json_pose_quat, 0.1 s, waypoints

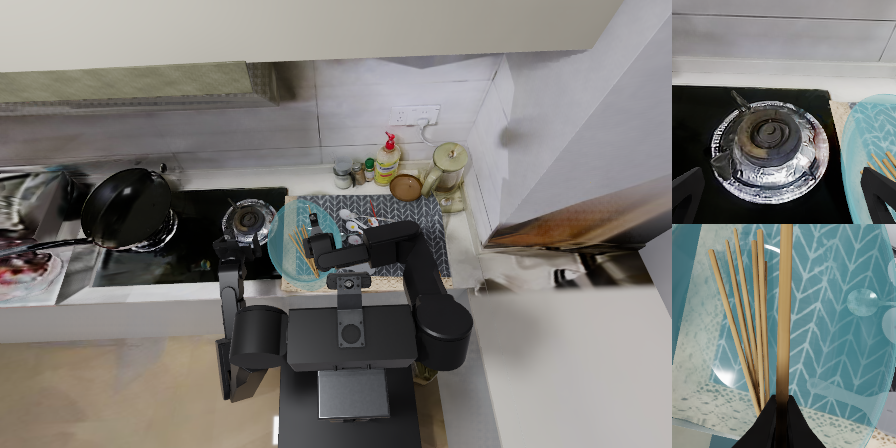R 376 87 147, 37 8 -92, 21 -98 0, 6. L 401 347 199, 93 1 -37, 2 -100 3, 99. Camera -171 23 1298, 48 0 -88, -3 -100 -2
{"right": {"position": [0.376, 0.087, 0.147], "rotation": [0.021, -0.976, -0.102, -0.193], "gripper": 0.006}, "left": {"position": [0.401, 0.347, 0.199], "rotation": [0.007, 0.826, 0.019, 0.563], "gripper": 0.099}}

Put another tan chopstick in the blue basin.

{"right": {"position": [0.370, 0.117, 0.112], "rotation": [0.019, -0.978, -0.115, -0.175], "gripper": 0.000}, "left": {"position": [0.401, 0.346, 0.199], "rotation": [0.007, 0.827, 0.017, 0.562]}}
